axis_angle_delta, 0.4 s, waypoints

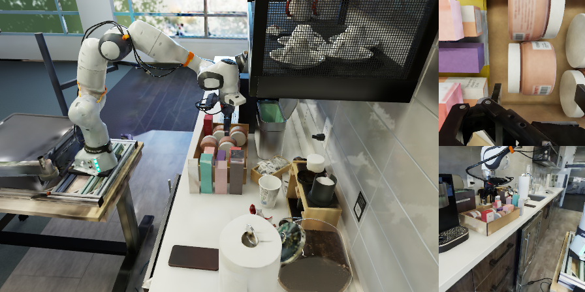R 624 98 142, 0 0 -100, -1 100 0, 84. Camera 729 -1108 862, -10 83 -55, 99 12 0

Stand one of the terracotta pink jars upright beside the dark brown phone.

position: 0.0 0.0 -6.5; rotation: 0.45 -0.05 0.89 0.2; gripper: 8.5
